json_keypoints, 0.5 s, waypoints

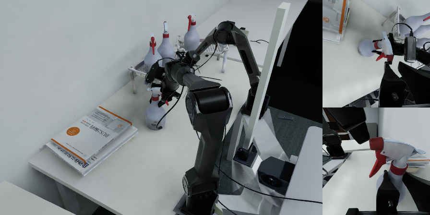R 341 2 121, 5 96 -28, 100 -5 0, 35. L 276 10 215, 42 -47 -78, 2 -85 52, 27. Camera -174 795 834, 41 -67 -62, -85 -52 0
{"right": {"points": [335.2, -113.4, 154.7, 313.7, 3.0, 120.9, 368.5, 0.2, 121.1]}, "left": {"points": [225.9, 66.5, 308.5, 276.4, -9.7, 227.3, 275.7, 30.4, 202.8]}}

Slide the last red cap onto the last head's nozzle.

{"right": {"points": [333.8, -113.0, 154.6, 330.2, 1.7, 118.3, 350.1, 0.6, 118.2]}, "left": {"points": [214.2, 72.3, 316.3, 264.0, -3.0, 233.8, 262.3, 37.4, 209.4]}}
